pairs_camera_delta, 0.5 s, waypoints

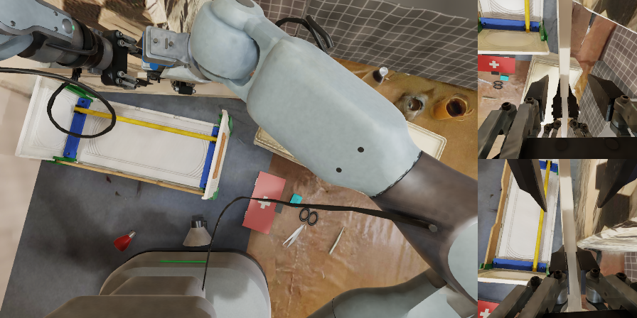R -147 -180 594, -45 -11 89, 6 -99 -10, 9. L -188 -183 557, 30 -8 95, 6 -99 -10, 45. Camera 1137, -2 -9 -100

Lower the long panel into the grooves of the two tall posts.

R: position x=+0 y=+0 z=+0 rotation rx=+0.0 ry=-0.1 rz=+0.1 grip=-9 | L: position x=+12 y=+1 z=+36 rotation rx=-0.7 ry=+0.2 rz=+0.0 grip=-1
